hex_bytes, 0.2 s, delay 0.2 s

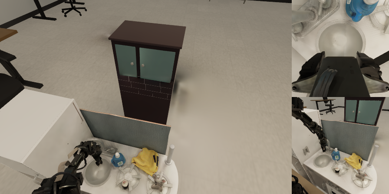R -251 776 286, 1 100 -1, 64 -1 -77, 52. Camera 902, 0 73 68, 100 0 0

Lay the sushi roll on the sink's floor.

82893F85F80B7FB674000
